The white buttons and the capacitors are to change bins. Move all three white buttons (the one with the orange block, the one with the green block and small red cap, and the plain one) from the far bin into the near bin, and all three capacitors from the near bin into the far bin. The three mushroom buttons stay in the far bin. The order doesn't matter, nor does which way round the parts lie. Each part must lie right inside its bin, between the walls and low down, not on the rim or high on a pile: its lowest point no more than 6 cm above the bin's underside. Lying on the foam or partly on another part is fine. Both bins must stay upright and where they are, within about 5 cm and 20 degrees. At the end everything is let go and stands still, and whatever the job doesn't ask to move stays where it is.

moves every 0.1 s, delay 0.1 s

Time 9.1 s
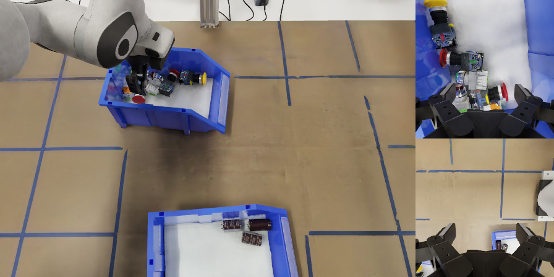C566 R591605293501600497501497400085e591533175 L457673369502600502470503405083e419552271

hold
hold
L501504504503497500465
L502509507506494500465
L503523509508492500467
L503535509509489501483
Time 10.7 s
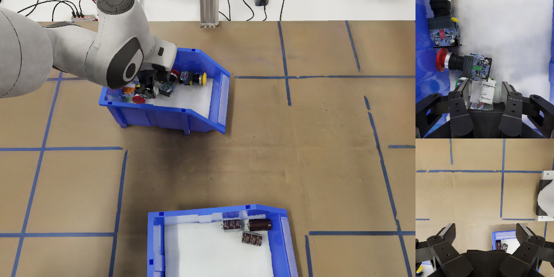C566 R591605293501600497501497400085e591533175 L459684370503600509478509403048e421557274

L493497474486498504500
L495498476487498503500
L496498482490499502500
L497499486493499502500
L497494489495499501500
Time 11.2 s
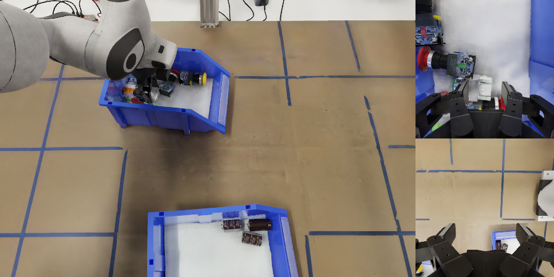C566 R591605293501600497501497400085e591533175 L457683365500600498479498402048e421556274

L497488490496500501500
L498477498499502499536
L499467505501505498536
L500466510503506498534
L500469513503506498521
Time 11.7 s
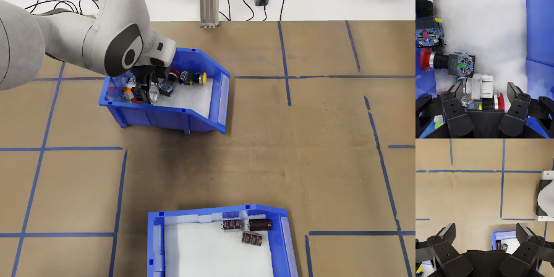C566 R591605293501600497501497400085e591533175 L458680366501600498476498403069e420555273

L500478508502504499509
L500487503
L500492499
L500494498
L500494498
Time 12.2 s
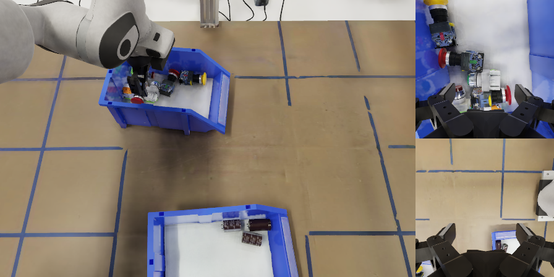C566 R591605293501600497501497400085e591533175 L458675369503600501473502404084e419553272

L500494498
L499494498
L499494498
L498495499
L499496499
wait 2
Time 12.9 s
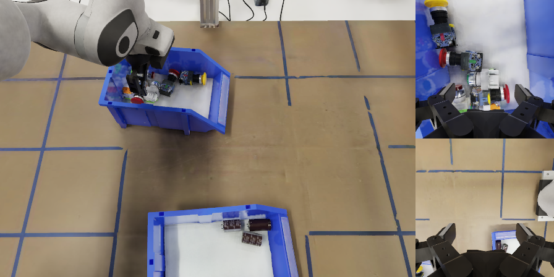C566 R591605293501600497501497400085e591533175 L458673368502600500472501404084e419552271

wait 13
L501507502501498500500
L503513503502495500500
L505522505503493501500
L507530507505490501500
L506532507505491501500
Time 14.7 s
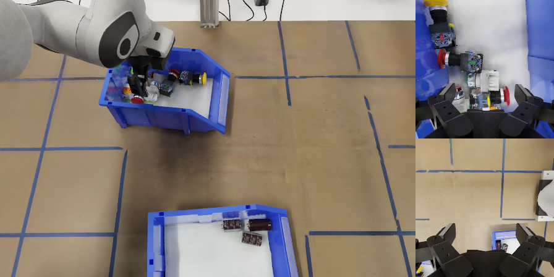C566 R591605293501600497501497400085e591533175 L458675368503600501475501403084e419553272

L503532506504493502500
L500528505503496502500
L498524505503497502500
L498520505503497502500
L498517505503498502500
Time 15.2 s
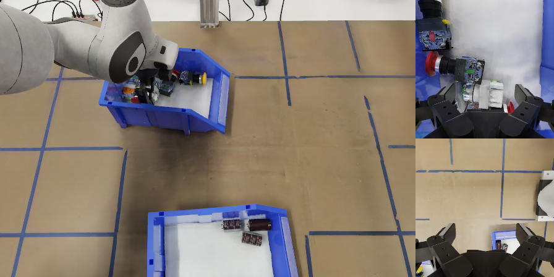C566 R591605293501600497501497400085e591533175 L460686368503600502479502402084e421558275

L499511505503498502500
L499507506503498502500
L499503506503498503500
L499502507503498503500
L499501507503498503460
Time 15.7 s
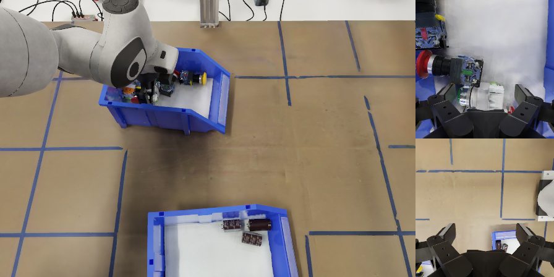C566 R591605293501600497501497400085e591533175 L459689368503600502480502402084e422560276

L499501507503498502460
L499501506503499502460
L500501505502499502460
L499502503501500501460
L500502502501500501460
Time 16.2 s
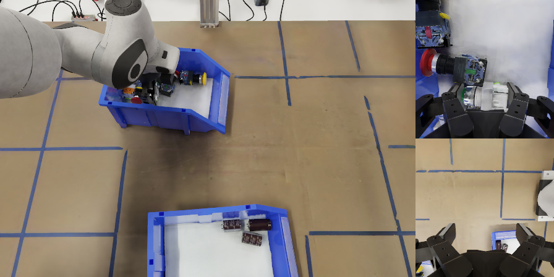C566 R591605293501600497501497400085e591533175 L459689369501600504481504402061e422560276

L500502502501500500460
hold
hold
hold
hold
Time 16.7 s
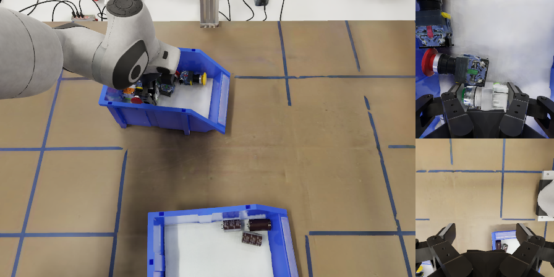C566 R591605293501600497501497400085e591533175 L459689369501600505481505402060e423559276

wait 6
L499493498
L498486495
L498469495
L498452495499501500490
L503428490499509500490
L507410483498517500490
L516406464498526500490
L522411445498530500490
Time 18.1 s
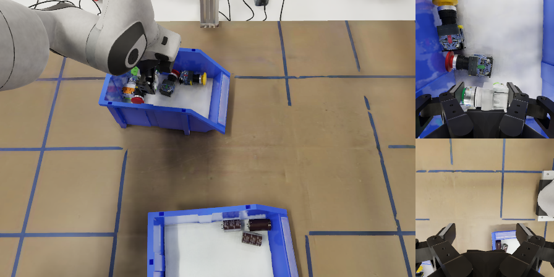C566 R591605293501600497501497400085e591533175 L461674371501600507474507404060e422553271

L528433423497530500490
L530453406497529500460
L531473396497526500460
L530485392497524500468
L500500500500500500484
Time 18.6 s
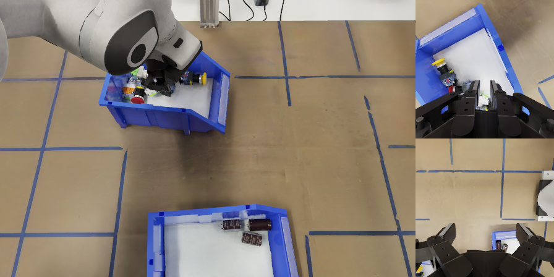C566 R591605293501600497501497400085e591533175 L475654350502600506443506418010e421539256

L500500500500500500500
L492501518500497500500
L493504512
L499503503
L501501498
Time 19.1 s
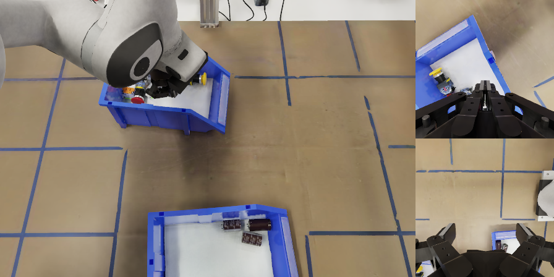C566 R591605293501600497501497400085e591533175 L477654347502600506442506419001e421537252

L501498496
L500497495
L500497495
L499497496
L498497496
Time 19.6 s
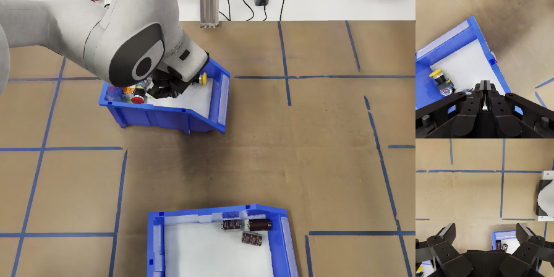C566 R591605293501600497501497400085e591533175 L478654347502600506442506419001e421537253

L498497497
L498497498
L498497499
L498497499
L498498499
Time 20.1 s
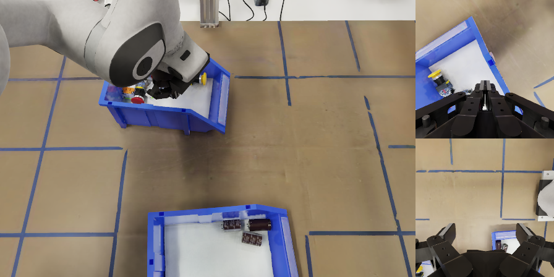C566 R591605293501600497501497400085e591533175 L478654346502600505441505419001e421537253

L498499499
hold
L498501499
L499501499
L499501499
L495505503500499500540
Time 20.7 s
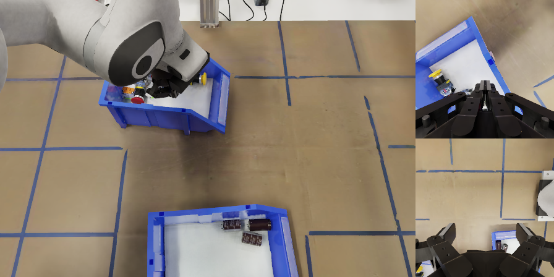C566 R591605293501600497501497400085e591533175 L477653346502600505441505420001e421537253

L491508508499499500540
L481519523498497500540
L473529536497496500540
L466541551496495500540
L465549561495495501540
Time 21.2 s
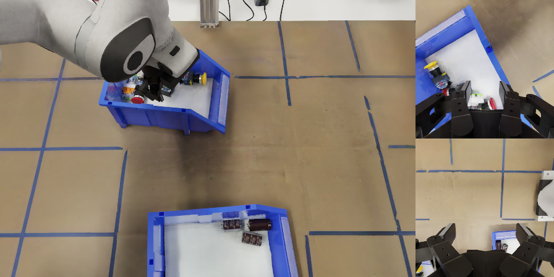C566 R591605293501600497501497400085e591533175 L469656352501600504444504418054e420540257

L470549561495495501530
L477546556496496500517
L488536544497497500500
L495526533
L501516522
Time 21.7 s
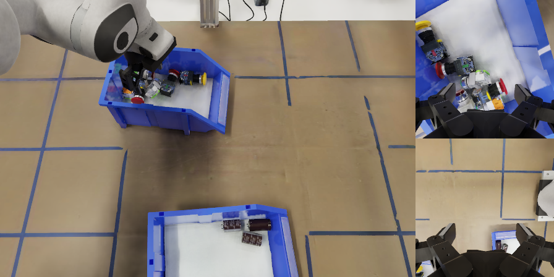C566 R591605293501600497501497400085e591533175 L458669366500600499448499415084e418550269

L504509515
L504506511
L504506509
L504507507
L503507505
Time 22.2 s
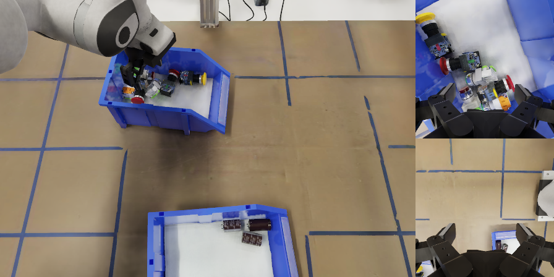C566 R591605293501600497501497400085e591533175 L458670370500600499448499415084e418554272

L502506503
L500503502
hold
L499497500
L499497499
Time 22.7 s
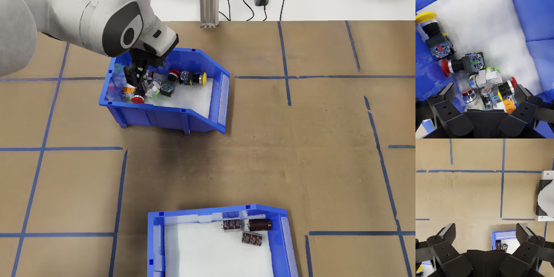C566 R591605293501600497501497400085e591533175 L459673371500600498448499415084e419556274

L499497498
L499498497
L499498497
L499498497
L499498497
L499498497
L499498497
L499498497
L499498497
L499499497
L499499498
hold
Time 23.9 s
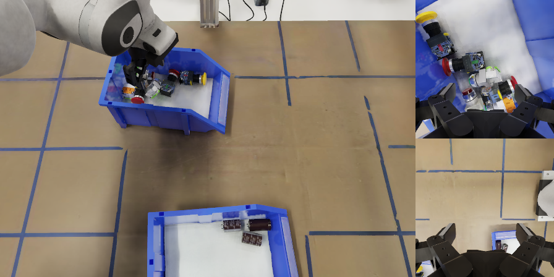C566 R591605293501600497501497400085e591533175 L458672371500600499448499415084e419555274

hold
hold
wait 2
L501505501503493499500
L502510502505486499500
L503519504509476497500
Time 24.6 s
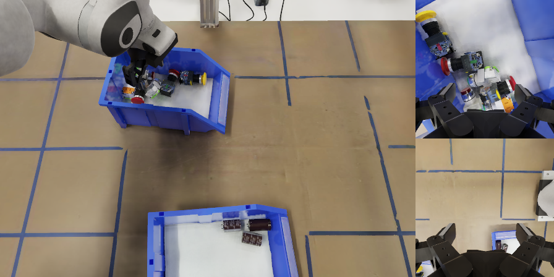C566 R591605293501600497501497400085e591533175 L458672371500600499450499413084e419555273

L504525504512468496500
L504528503510472496500
L503528501508478497500
L501527502504487498500
L502526504503492498500
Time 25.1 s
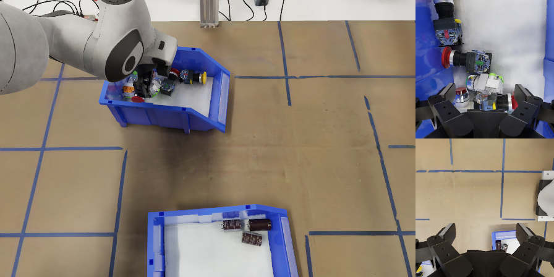C566 R591605293501600497501497400085e591533175 L458681371501599511480511403084e422555273

L503527506502496498500
L504529507501497498500
L504528506
L505526506
L505519507
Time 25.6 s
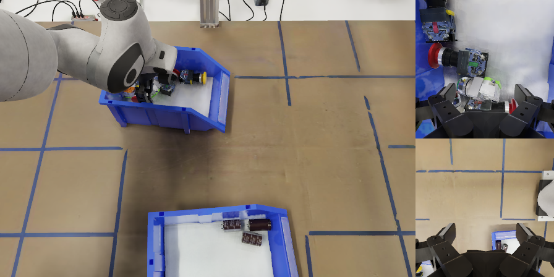C566 R591605293501600497501497400085e591533175 L458687370501599511482511402084e423557274

L506514508
L505510506500497499500
L505510503497496499500
L505509500494495499500
L505509496491494500500
